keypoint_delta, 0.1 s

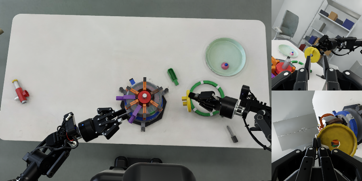R 214 1117 220, -88 30 37, 20 94 -28, 5. L -43 1069 144, 91 -10 40, 29 -53 -80, 25. Camera 1358, 0 98 21, 100 0 0

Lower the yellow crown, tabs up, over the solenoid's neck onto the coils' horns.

R483502497496490495491480497 L500500501498501504500496497
